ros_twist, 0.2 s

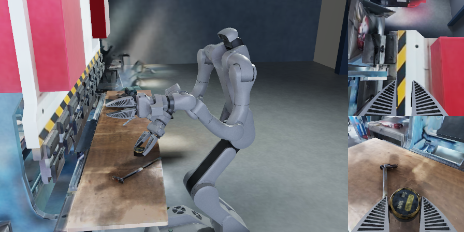R 361 118 79, 66 33 -67, 45 -89 0, 67. L 521 375 400, 99 10 0, 0 0 100, 31. Base. Camera 610 1672 838, -25 -91 -34, -96 27 0

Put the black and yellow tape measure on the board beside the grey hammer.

right_twist: {linear: {x: 0.005, y: 0.061, z: 0.006}, angular: {x: -0.01, y: -0.03, z: 0.08}}
right_gripper: {position: 0.050}
left_twist: {linear: {x: 0.000, y: 0.000, z: 0.000}, angular: {x: 0.00, y: 0.00, z: 0.00}}
left_gripper: {position: 0.032}
cmd_vel: {linear: {x: 0.000, y: 0.000}, angular: {z: 0.00}}
